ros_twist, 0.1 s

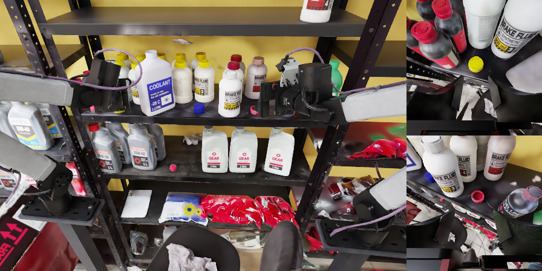R 329 -175 79, 84 47 -25, 49 -87 -1, 87. L 325 347 50, 88 29 -39, 31 -95 -1, 56. Camera -381 -48 460, 80 10 -59, 12 -99 -1

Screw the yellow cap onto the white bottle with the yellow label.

right_twist: {linear: {x: -0.001, y: 0.113, z: -0.030}, angular: {x: 0.07, y: -0.23, z: 0.11}}
right_gripper: {position: 0.087}
left_twist: {linear: {x: 0.000, y: 0.000, z: 0.000}, angular: {x: 0.00, y: 0.00, z: 0.00}}
left_gripper: {position: 0.056}
